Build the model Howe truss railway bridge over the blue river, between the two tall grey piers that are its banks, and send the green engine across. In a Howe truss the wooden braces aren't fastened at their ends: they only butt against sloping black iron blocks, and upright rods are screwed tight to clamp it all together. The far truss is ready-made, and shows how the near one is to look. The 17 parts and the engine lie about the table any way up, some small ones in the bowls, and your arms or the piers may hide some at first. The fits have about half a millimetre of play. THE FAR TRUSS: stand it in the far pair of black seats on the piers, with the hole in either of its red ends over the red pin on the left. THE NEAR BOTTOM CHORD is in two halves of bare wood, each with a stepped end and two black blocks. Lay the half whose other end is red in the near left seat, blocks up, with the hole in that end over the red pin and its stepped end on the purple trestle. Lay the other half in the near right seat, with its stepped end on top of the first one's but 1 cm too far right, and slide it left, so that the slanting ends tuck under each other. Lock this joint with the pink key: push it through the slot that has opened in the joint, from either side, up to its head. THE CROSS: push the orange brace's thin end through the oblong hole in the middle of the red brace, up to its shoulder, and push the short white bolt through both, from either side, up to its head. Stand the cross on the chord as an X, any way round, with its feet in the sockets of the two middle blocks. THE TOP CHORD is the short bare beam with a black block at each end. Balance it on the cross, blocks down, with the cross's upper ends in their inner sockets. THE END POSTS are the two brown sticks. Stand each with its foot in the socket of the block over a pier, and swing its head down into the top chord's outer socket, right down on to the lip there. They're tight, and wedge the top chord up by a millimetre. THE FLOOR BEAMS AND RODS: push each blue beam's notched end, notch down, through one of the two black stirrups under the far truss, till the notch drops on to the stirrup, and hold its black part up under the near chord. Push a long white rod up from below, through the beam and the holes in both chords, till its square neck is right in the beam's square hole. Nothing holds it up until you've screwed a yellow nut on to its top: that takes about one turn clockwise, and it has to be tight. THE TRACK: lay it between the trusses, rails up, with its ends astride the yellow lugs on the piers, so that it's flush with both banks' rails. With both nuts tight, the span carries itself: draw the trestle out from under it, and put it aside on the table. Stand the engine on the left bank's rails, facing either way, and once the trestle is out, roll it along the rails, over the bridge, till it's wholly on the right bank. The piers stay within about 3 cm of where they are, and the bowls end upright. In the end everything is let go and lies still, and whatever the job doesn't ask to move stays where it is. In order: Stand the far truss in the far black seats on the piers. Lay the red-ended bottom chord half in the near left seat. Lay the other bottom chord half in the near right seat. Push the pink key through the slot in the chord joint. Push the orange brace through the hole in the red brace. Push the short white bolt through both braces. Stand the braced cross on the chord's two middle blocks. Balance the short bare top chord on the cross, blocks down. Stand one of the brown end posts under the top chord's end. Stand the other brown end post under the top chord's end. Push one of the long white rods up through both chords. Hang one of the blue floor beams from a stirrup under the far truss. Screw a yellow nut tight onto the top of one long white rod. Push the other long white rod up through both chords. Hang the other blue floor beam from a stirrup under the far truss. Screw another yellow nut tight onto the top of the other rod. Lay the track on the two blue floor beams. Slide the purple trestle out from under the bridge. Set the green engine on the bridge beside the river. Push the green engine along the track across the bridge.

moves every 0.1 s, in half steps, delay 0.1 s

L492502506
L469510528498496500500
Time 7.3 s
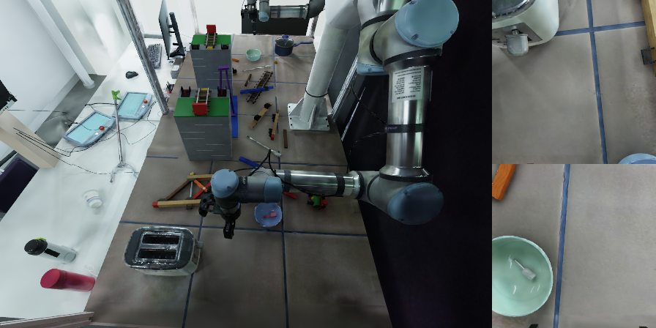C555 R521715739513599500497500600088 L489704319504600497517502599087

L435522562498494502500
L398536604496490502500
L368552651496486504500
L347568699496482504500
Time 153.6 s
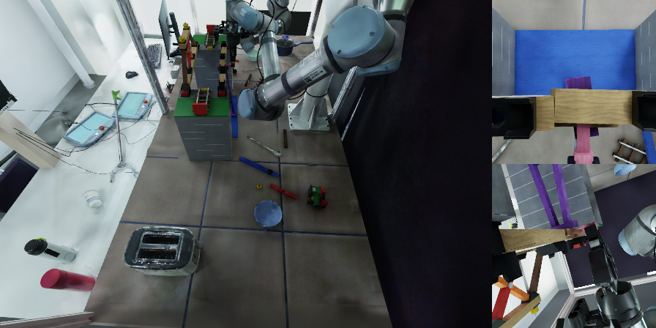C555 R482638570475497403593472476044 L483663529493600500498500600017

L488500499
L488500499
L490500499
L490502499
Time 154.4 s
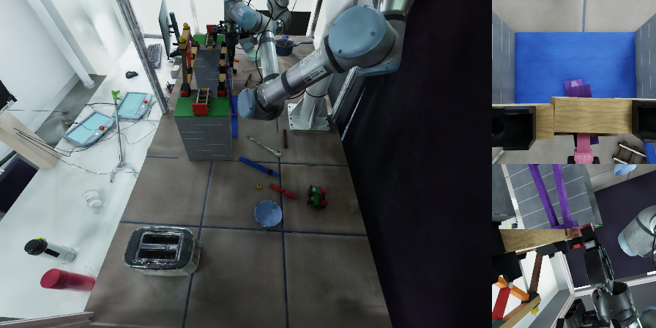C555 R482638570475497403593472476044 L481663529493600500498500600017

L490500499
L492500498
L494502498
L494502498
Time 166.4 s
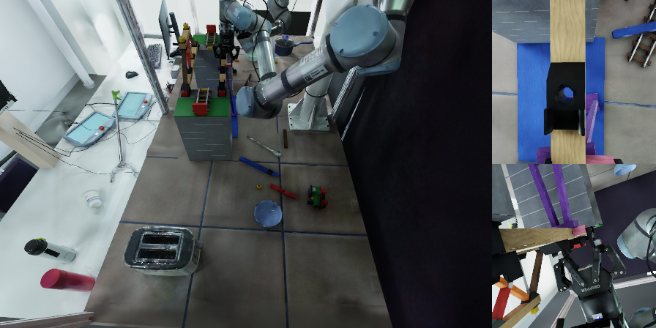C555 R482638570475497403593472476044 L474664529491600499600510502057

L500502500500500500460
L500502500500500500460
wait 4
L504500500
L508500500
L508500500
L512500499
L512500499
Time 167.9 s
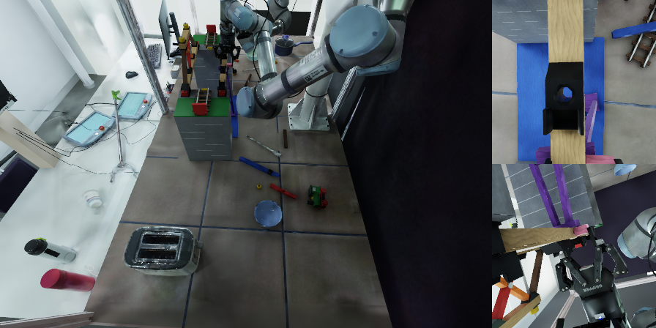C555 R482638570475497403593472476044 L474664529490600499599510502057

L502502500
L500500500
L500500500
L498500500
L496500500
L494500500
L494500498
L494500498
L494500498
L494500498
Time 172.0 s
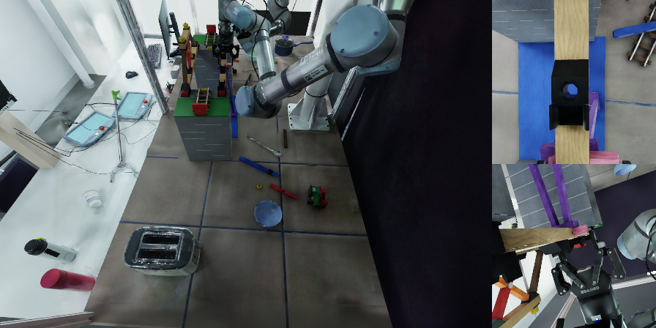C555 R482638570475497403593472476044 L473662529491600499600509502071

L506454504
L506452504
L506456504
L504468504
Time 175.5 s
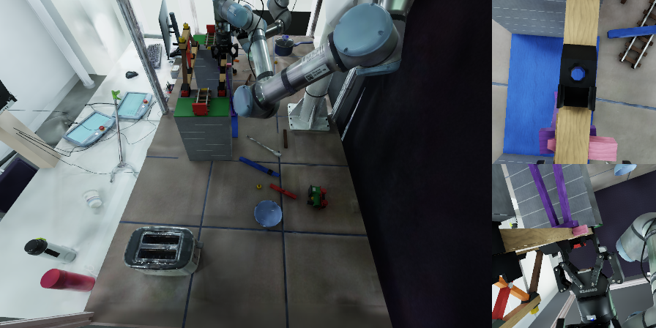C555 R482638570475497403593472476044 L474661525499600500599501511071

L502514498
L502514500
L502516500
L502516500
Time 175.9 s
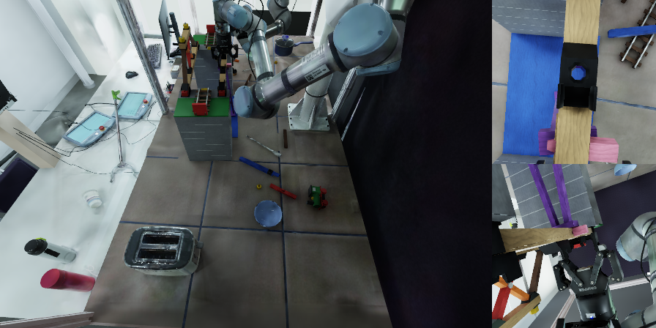C555 R482638570475497403593472476044 L474662525499600500599501511071

L500516500
L500516498
L500516498
L500514498
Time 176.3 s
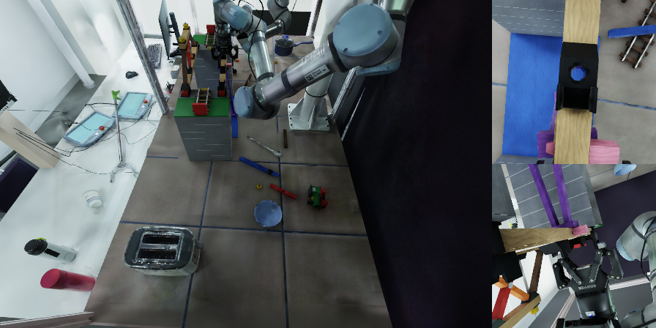C555 R482638570475497403593472476044 L474663525499600500599501511071

L502512498
L502510498
L502508500
L502506500
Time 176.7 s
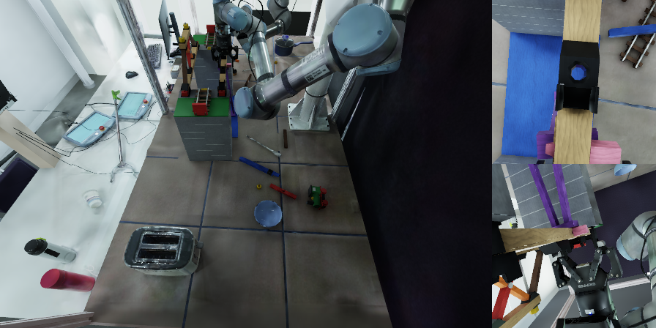C555 R482638570475497403593472476044 L474664525499600500599501511071

L500504500
hold
L500502500500500500460
L500500500500500500460
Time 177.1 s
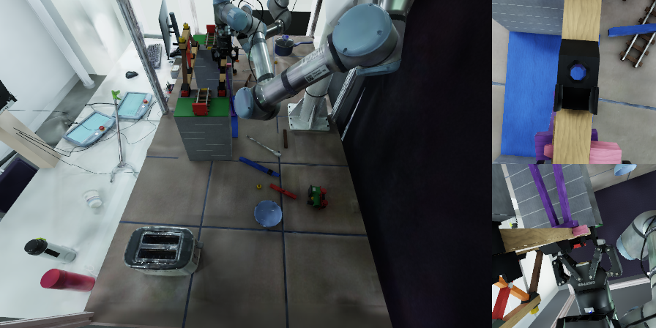C555 R482638570475497403593472476044 L474665525499600500599501511071

L500500500500500500460
hold
L500498500500500500460
L500498500500500500460
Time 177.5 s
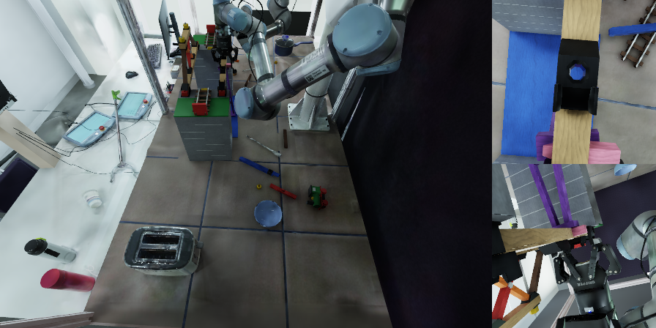C555 R482638570475497403593472476044 L474665525499600500599501511058

L500498500500500500460
hold
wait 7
L502498500500500498514
L502498500500500498514
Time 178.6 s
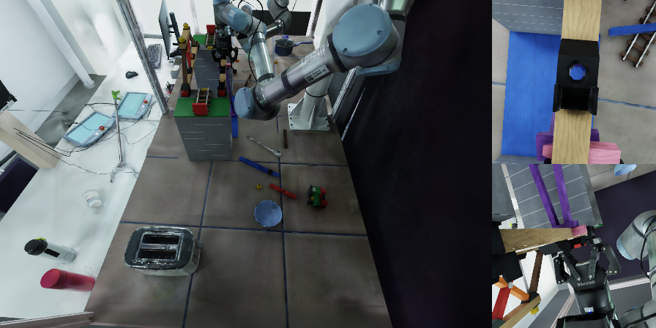C555 R482638570475497403593472476044 L474665525499600500599501511058

L502498500500500498514
L500498500500498500514
L500498500500498500510
hold
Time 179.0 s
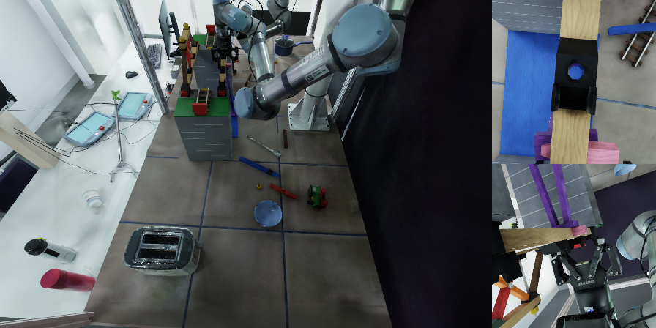C555 R482638570475497403593472476044 L474665525500600499599500511072

hold
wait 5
L500486500
L498476500
L498464500
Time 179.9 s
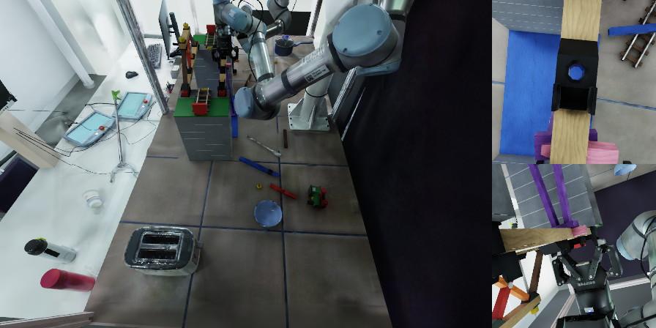C555 R482638570475497403593472476044 L474665525500600499599500511072

L500464500
L500460500
L500458500
L500454500
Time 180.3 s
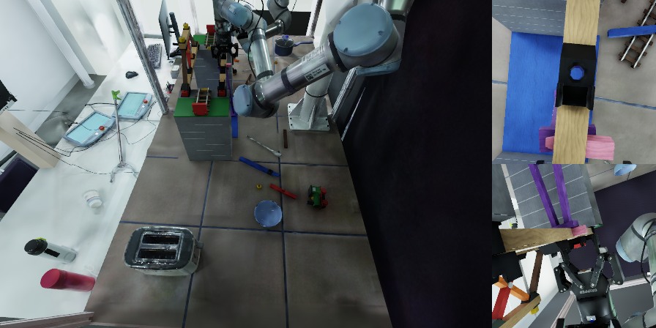C555 R482638570475497403593472476044 L474660525500600499599500511072

L500458500
L500470500
L500480500
L500490500
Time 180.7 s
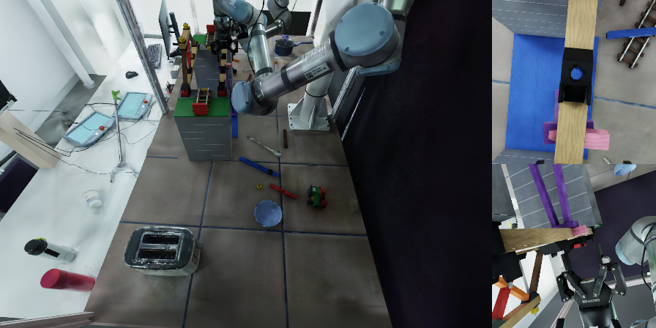C555 R482638570475497403593472476044 L474655525500600499599500511072

L500496500
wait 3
R500502504502500502500
R497510514504504506500
R496520532513508513500
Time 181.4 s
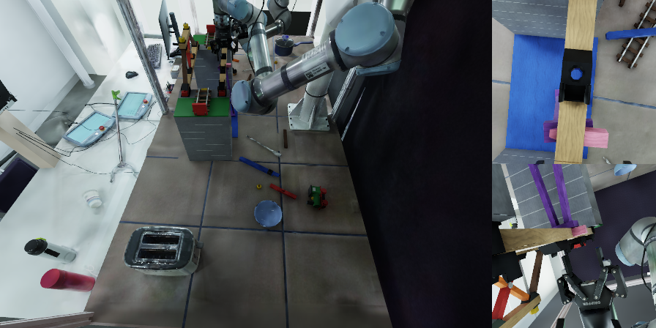C555 R482638570475497403593472476044 L474654525500600500599500511072

R493534554519512521500
R492544579528518529500
R494556601538520536500
R496566618544522540500
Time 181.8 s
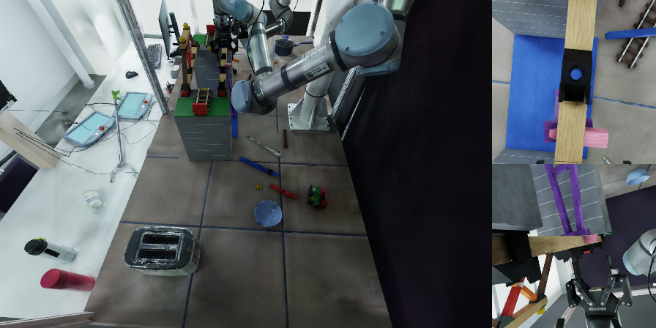C555 R481643577469503405594483469044 L474654525500600500599500511072

R501572634553522545500
R508576646559522547500
R515576655563520547500
R521574659567518546500
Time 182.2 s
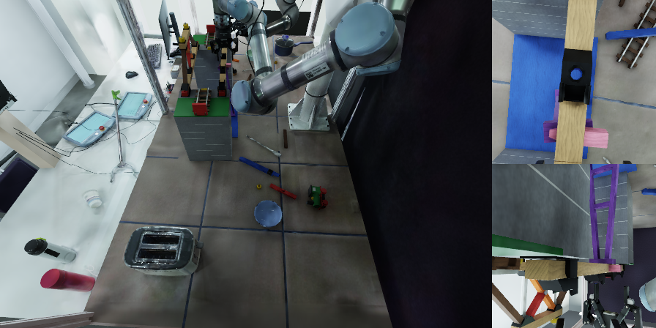C555 R481651591460515410592505460044 L474654525500600500599500511072

R527572659566514542500
R531566655566510540500
R534560644564508535500
R535552632560506531500
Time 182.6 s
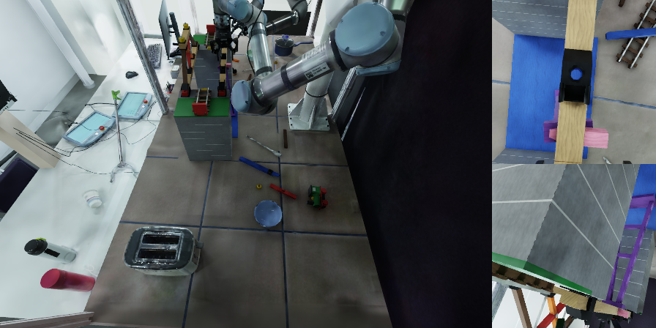C555 R484661612449532420585536460044 L474654525500600500599500511072

R536544614551504525500
R531534594543502520500
R526524569531500514500
R517514545521500509500
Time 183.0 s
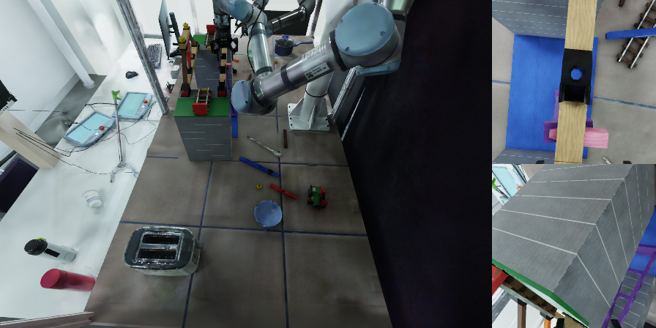C555 R488666625444543429580552468044 L474655525500600500599500511072

R509506526512500505500
R505502514506500502500
R502500506
hold
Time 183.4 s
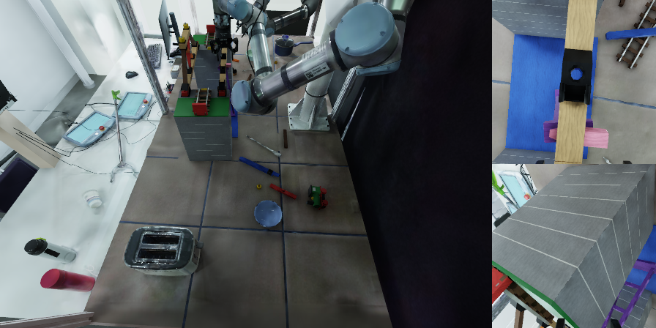C555 R489667628443545431579555471044 L474655525500600500599500511072

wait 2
R498502502
R494508506504500502500
R489518513510500505500
R483532521518498507500
R476546531527498511500
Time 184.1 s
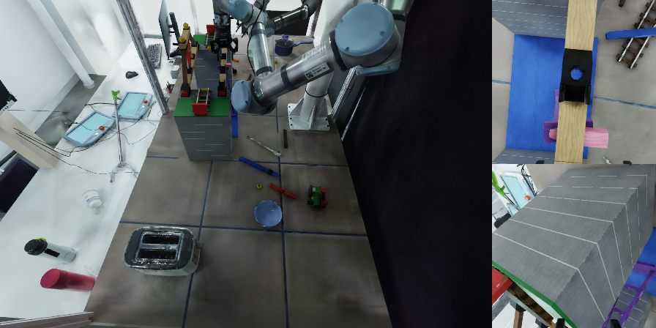C555 R489668629443546432578556473044 L474655525500600500599500511072

R470560540537498512500
R465574550545496514500
R463586560551494513500
R462598570559490513500
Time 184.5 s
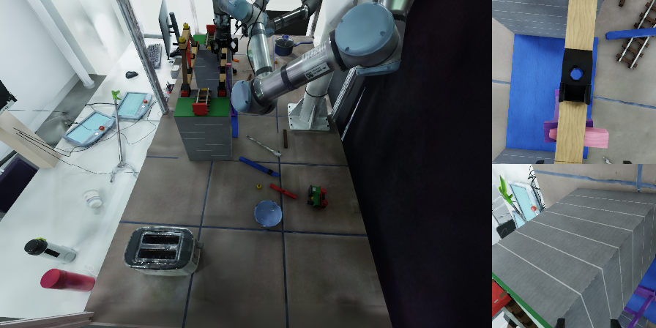C555 R485675634441553439575564483044 L474655525500600499599500511072

R464608580565488512500
R467616590569484512500
R469620598573480510500
R476624607577476508500
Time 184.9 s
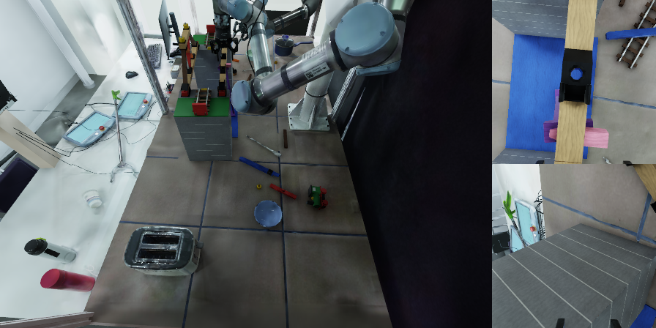C555 R481685642440563450572569502044 L474655525500600499599500511072

R482628613580474504500
R489628621582470499500
R497628626582468495500
R505624630580464492500
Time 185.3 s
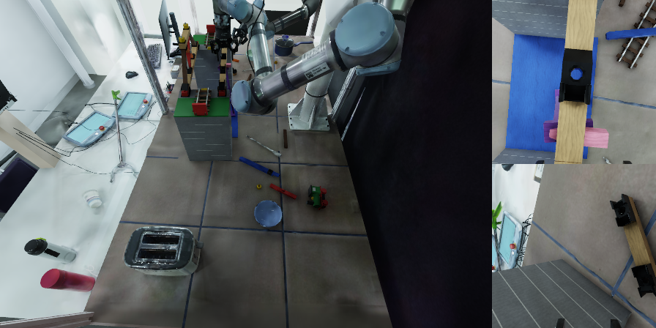C555 R479702657444577470568564536044 L474655525500600499599500511072

R513620629577462488500
R521614629575460484500
R527606627571460480500
R531598624567460478500
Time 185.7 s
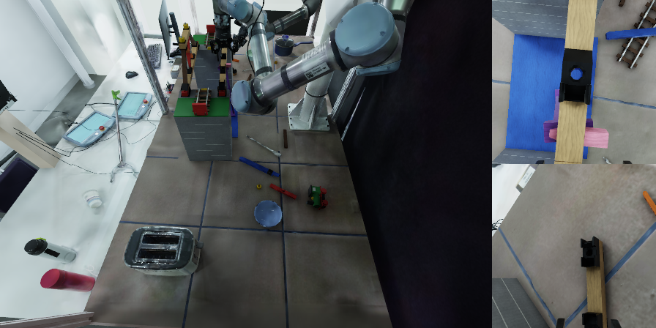C555 R480714671450585486563547561044 L474655525500600499599500511072

R535590618561460477500
R536580610555462475500
R538570600549466475500
R535560588543470476500
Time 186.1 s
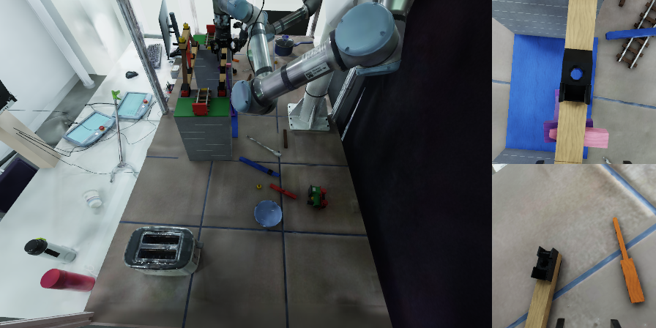C555 R484726687460592503554520582044 L474655525500600499599500511072

R532548574535474480500
R527538561527478482500
R520528543519484487500
R514520527514490491500
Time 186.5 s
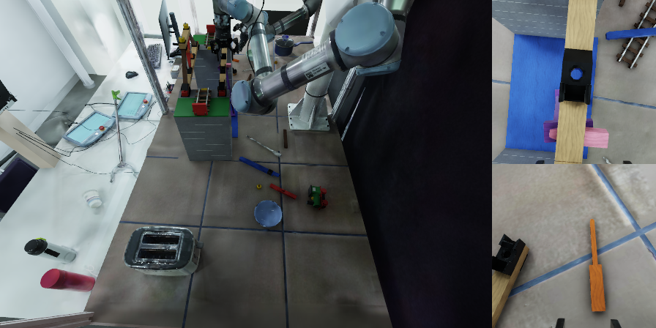C555 R487731694467594511546506588044 L474655525500600499599500511072

R507512516508494496500
R504508508
R502506504
R502504504
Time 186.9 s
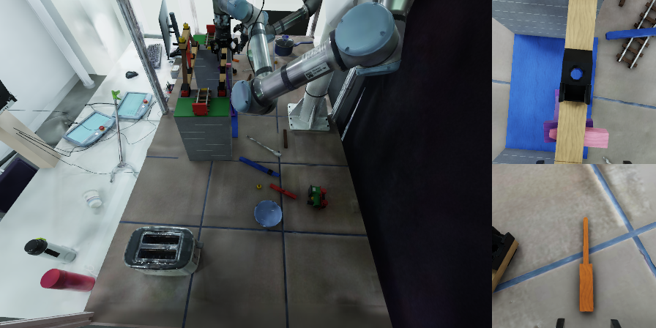C555 R488732697469594514543501590044 L474655525500600499599500511072

R500504502
hold
hold
hold
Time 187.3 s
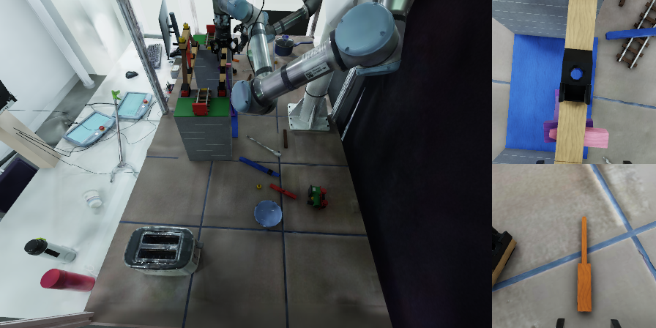C555 R489733697469594515543500590044 L474655525500600499599500511072

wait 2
R492508500
R486518505
R480528509
R480530509
R479532511
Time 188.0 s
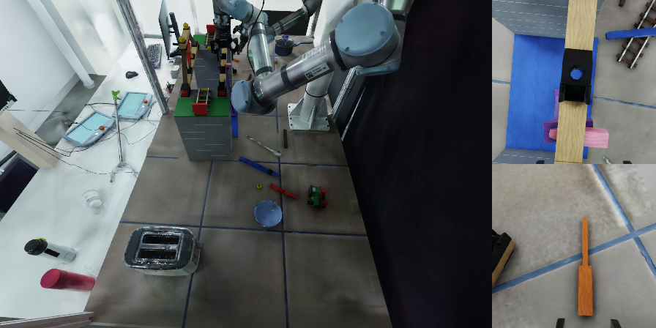C555 R487735698469594514543500590044 L474655525500600499599500511072

R479534511
R477536511
R477538513
R475540513
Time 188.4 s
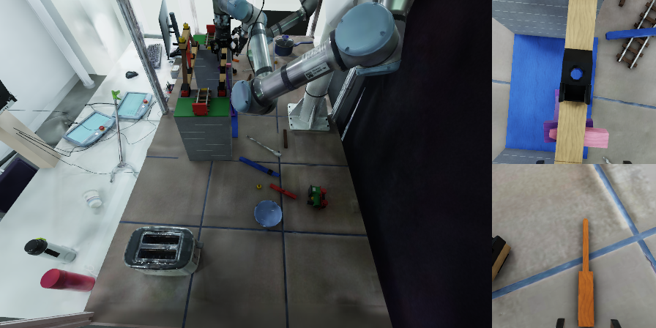C555 R484739699469594514543501590044 L474655525500600499599500511072

R479534511
R480534509
R482536509
R482540509
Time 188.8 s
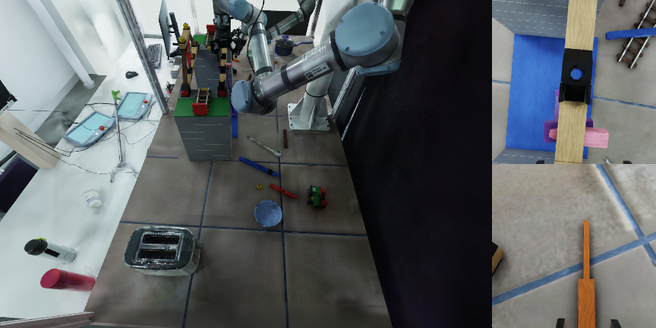C555 R481744700469594514543501590044 L474655525500600499599500511072

R484536509
R484538509
R486540507
R488532507
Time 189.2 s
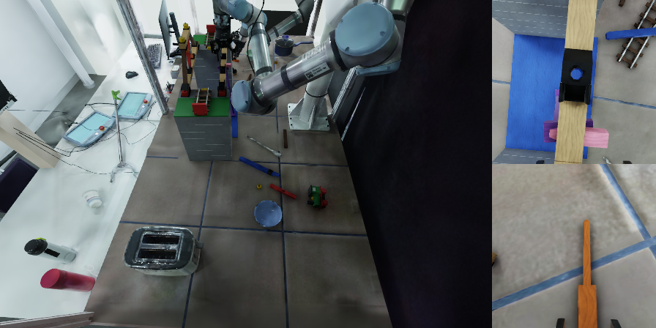C555 R479748701469594514543501590044 L474655525500600499599500511072

R490528505
R492526504
R494518502
R496512502
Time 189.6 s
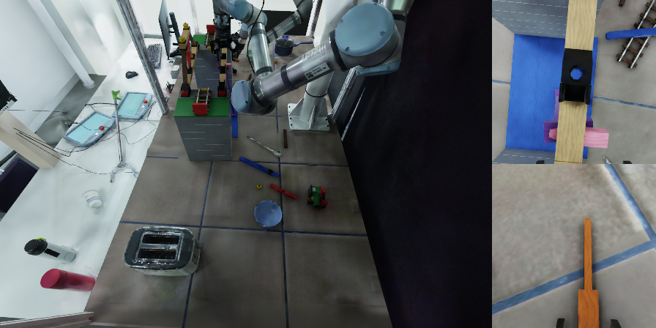C555 R478751702469594514543501590044 L474655525500600499599500511072

R498508502
R500504502
hold
hold
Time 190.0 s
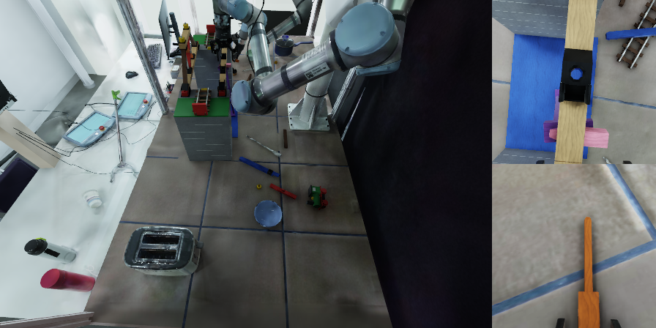C555 R478753702469594514543501590044 L474655525500600499599500511072

R500500500500502500460
R500500500500502500460
R500500500500502500460
hold
